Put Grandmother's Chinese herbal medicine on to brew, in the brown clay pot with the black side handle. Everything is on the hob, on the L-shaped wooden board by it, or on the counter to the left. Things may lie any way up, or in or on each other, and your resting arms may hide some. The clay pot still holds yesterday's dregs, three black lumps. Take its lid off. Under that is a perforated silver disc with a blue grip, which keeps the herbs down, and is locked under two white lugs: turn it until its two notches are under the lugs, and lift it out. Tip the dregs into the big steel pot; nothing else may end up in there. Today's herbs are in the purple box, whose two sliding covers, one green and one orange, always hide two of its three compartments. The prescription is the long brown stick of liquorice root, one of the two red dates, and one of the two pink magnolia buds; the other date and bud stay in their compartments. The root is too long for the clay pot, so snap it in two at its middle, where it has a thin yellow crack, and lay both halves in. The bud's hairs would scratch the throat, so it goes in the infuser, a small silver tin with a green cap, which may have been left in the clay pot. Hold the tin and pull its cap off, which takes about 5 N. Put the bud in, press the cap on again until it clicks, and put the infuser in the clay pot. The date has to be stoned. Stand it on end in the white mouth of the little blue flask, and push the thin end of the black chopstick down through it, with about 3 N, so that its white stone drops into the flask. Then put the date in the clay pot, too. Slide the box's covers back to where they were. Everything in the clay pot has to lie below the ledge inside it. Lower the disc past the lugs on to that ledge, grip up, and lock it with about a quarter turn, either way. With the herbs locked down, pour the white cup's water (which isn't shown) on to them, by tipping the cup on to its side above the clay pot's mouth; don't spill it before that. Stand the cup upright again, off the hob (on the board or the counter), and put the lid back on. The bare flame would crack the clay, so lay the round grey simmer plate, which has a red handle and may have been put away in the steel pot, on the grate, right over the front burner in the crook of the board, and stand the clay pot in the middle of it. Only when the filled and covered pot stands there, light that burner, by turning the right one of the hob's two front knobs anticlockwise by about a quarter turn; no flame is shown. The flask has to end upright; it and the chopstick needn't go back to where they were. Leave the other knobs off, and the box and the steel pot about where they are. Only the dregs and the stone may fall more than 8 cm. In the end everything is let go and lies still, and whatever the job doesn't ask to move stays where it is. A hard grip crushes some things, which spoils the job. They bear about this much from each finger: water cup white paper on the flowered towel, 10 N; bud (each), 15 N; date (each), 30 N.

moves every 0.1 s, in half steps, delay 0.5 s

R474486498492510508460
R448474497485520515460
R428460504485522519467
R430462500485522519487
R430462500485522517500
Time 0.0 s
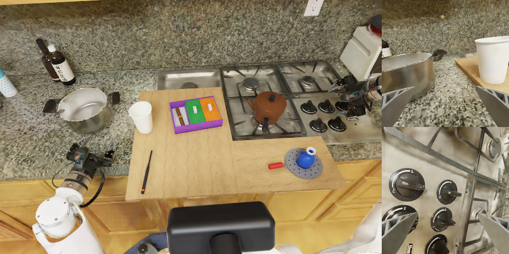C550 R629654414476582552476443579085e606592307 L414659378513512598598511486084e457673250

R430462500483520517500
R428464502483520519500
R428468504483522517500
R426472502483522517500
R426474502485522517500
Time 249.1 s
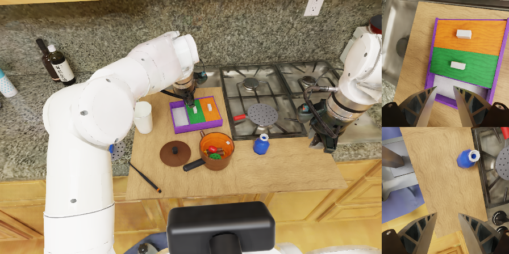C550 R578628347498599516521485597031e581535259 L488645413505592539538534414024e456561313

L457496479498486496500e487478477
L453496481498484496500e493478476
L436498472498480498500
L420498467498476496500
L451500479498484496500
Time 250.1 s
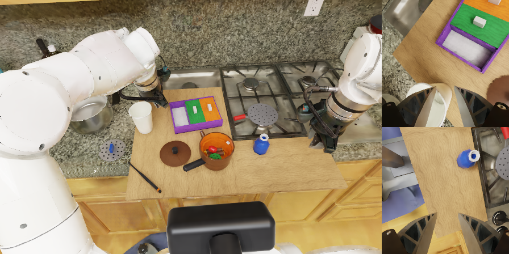C550 R578628347498599516521485597031e581535259 L462639400502593537570525433026e439550300

L440500472498480494500e492484473
L424498467498474494500e492482467
L447498477498484500500
L449498477498484498500
L438500470496480494500
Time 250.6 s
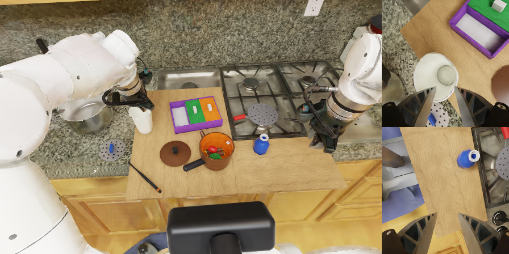C550 R578628347498599516521485597031e581535259 L450640394501594535581520445026e435546294

L424500465496474494500e490490473
L453500477498484496500e509488485
L457518479498482498500
L449536475496474494500
L451538475496476494500
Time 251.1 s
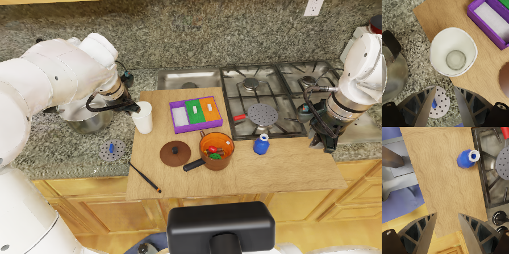C550 R578628347498599516521485597031e581535259 L437639388500594533590515458026e433544289

L465550482496480494500
L475564484496478494500e503510522
L475570482494478496500e504514526
L479548485496486498500
L483538489496488498500
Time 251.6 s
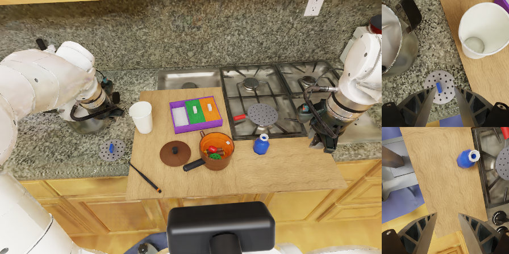C550 R578628347498599516521485597031e581535259 L424644382499595532597508478026e431544287

L483538489496486498500
L485536491498488498500
L486530491498490498500
L486524491498492498500
L488520491498494498500
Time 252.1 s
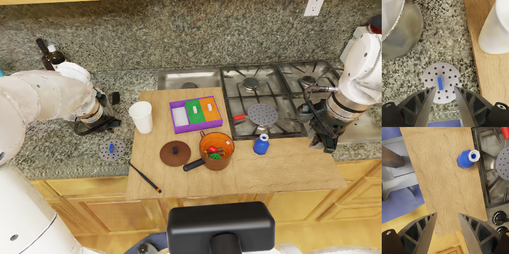C550 R578628347498599516521485597031e581535259 L420657380499596530600503493026e430546291

L490518493498494500500
L490518493498494500500
L490516493498494500500
L488516493498494500500
L490512493
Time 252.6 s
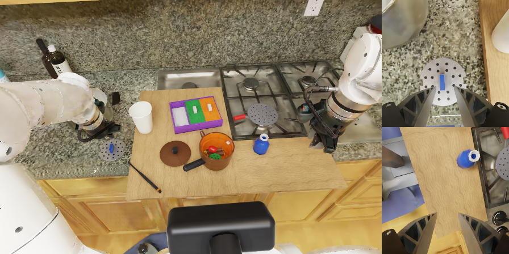C550 R578628347498599516521485597031e581535259 L418663379499596529600501500026e429548293

L492506494
L494502496
L494500496
L494500498
L494500498
